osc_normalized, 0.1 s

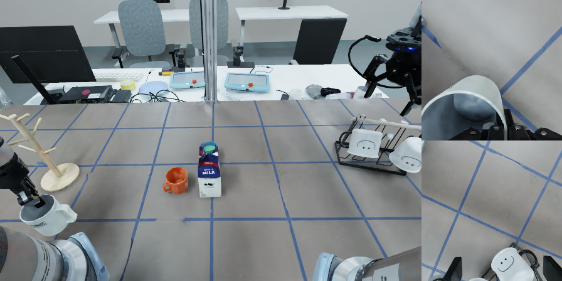R 430 -437 345, 1 0 -100, 90 43 0, 88. L 307 488 121, 0 0 -100, 73 68 0, 4. Camera -19 -14 640, 74 2 -67, 0 -100 -2

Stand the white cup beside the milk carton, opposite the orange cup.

[0.000, 0.000, 0.000, 0.000, 0.000, 0.000, -1.00, 0.002, -0.184, 0.003, -0.001, -0.001, -0.084, 1.00]
